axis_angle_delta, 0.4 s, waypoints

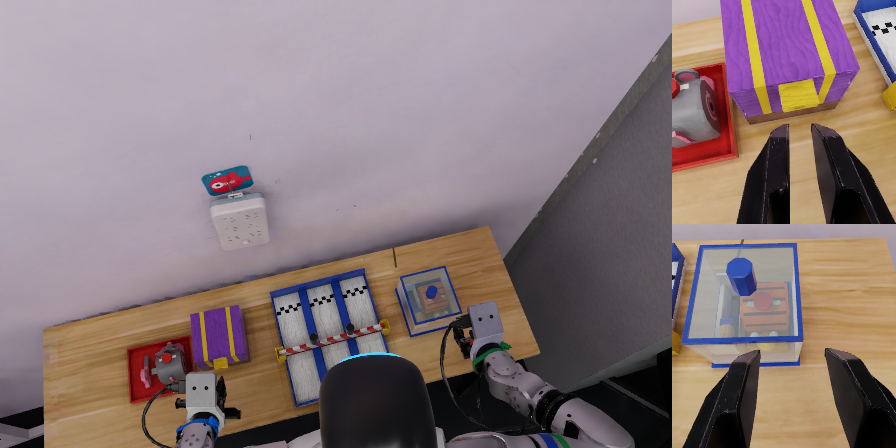R 264 -216 117, 76 15 -64, 20 -98 0, 39. L 183 258 96, 78 -2 -62, -3 -100 0, 13. Camera -32 31 1159, 44 -1 -90, -5 -100 -1

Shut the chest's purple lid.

right position: 0.0 0.0 0.0; gripper: 3.9
left position: 0.1 0.1 3.5; rotation: 0.00 -0.99 0.13 3.6; gripper: 1.1
